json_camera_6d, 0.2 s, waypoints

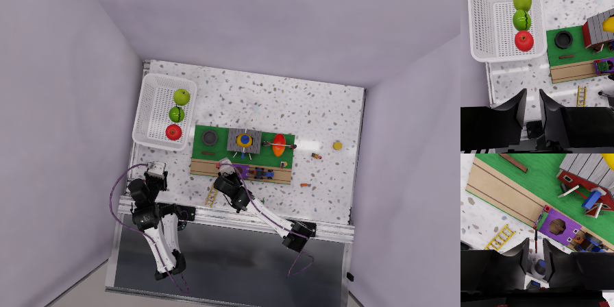R -2 113 1317, -21 -43 87, 91 -42 1, 24. L -284 77 1191, 19 -71 68, 97 25 -1, 25. Camera 1429, -1 -4 -100
{"right": {"position": [-0.002, 0.113, 1.317], "rotation": [-0.363, -0.796, -0.484, 0.907, -0.421, 0.013], "gripper": 0.024}, "left": {"position": [-0.284, 0.077, 1.191], "rotation": [0.160, -0.660, -0.734, 0.969, 0.247, -0.011], "gripper": 0.025}}

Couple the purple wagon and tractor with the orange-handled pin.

{"right": {"position": [0.000, 0.119, 1.293], "rotation": [-0.353, -0.799, -0.486, 0.910, -0.414, 0.020], "gripper": 0.024}, "left": {"position": [-0.284, 0.077, 1.191], "rotation": [0.160, -0.661, -0.734, 0.969, 0.246, -0.010], "gripper": 0.025}}
